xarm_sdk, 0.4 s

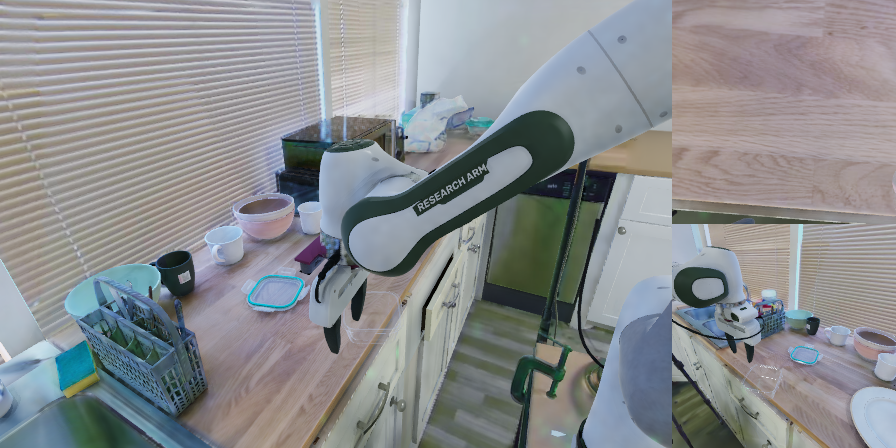R 439 31 339, 5 2 -100, 4 -100 -2, 86. Camera 193 469 813, 44 -77 -46, -88 -47 -5
arm.set_servo_cartesian([438.6, 31.0, 338.6, -178.7, -3.1, 2.1])
arm.set_gripper_position(850)

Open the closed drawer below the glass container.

arm.set_servo_cartesian([394.9, 34.7, 336.0, -173.7, -3.4, -0.9])
arm.set_gripper_position(358)
